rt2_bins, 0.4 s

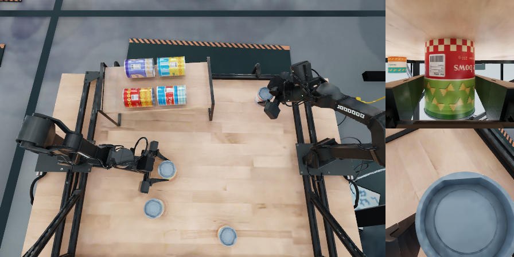R 247 -270 85, 30 57 -77, 89 -46 1, 61. L -49 107 47, -13 -91 -38, 99 -14 0, 63. Camera -173 21 899, 33 -1 -95, 1 -100 1

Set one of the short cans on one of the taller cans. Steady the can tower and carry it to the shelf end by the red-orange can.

0 101 165 138 127 128 138 127 128 128 128 128 128 128 129
